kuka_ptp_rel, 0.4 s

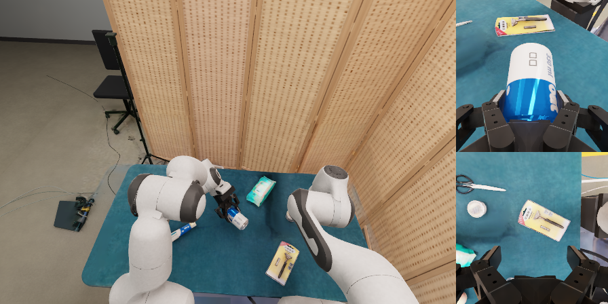R joints -1 -41 -1 -154 0 112 45, 322 -258 312, -3 1 -100, -100 3 3, 85. L joints -6 24 -5 -123 -43 116 101, 434 27 102, -43 -56 -71, -80 60 1, 62. Camera -118 37 1154, 69 4 -73, 10 -99 4

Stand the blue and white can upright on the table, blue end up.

L: PTP_REL {A1 -2.88, A2 -0.07, A3 3.05, A4 -0.08, A5 -1.45, A6 -0.60, A7 -34.16}
L: GRIP(22.2)
